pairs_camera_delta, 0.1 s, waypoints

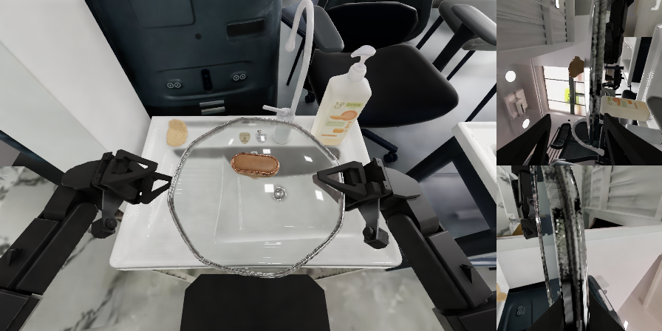R 125 22 377, -94 -19 -29, 34 -47 -81, 10. L -157 17 397, 96 -12 -25, 27 49 83, 54. Base. Camera 568, 0 -51 -86

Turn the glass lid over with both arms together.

R: position x=+0 y=+0 z=+1 rotation rx=-0.2 ry=+0.3 rz=-0.5 grip=-10 | L: position x=-28 y=-3 z=+7 rotation rx=-11.6 ry=-8.0 rz=+2.0 grip=+17
